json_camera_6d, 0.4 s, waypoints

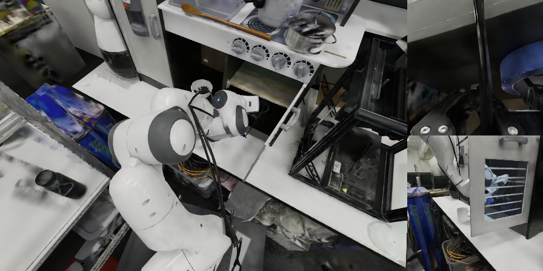R 259 -123 952, 59 2 81, -56 -71 43, 39. Camera 857, 0 -51 -86
{"arm": {"position": [0.259, -0.123, 0.952], "rotation": [-0.578, 0.708, 0.406, -0.563, -0.706, 0.429], "gripper": 0.039}}

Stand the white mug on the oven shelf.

{"arm": {"position": [0.226, -0.121, 0.910], "rotation": [-0.578, 0.708, 0.406, -0.562, -0.706, 0.431], "gripper": 0.039}}
